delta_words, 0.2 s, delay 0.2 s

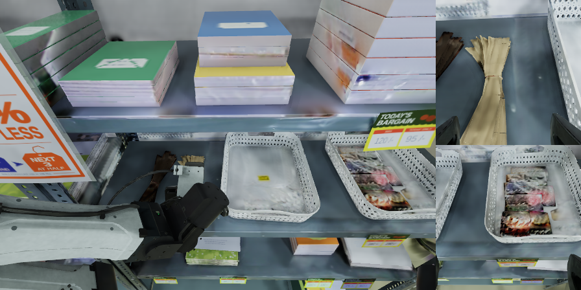R 431 328 186, -1 54 84, 100 4 -1, 98. L -72 456 332, -1 46 89, 100 4 -1, 69. Camera 557, -1 67 74, 100 2 0

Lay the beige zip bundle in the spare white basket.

R right 0 L left 11 down 21 away 27 tipnear 5 cw 2 tipright 1 open 1
